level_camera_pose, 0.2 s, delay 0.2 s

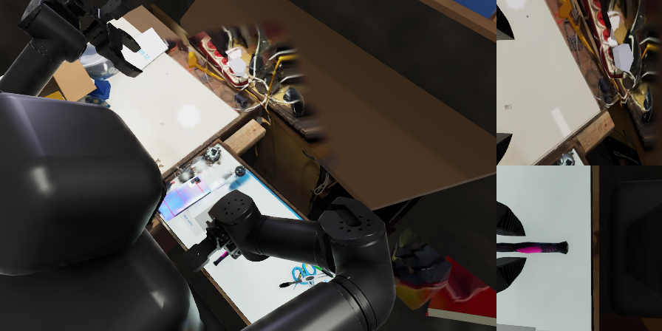R -48 954 261, 1 100 -1, -68 1 74, 24. L -317 740 759, 53 84 12, 22 0 -98, 94. Camera 970, 0 87 49, 100 0 0
R488738315501600499432501574024 L421685440553584512522500402094

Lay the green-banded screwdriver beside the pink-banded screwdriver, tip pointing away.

R500728313500600499455501589024
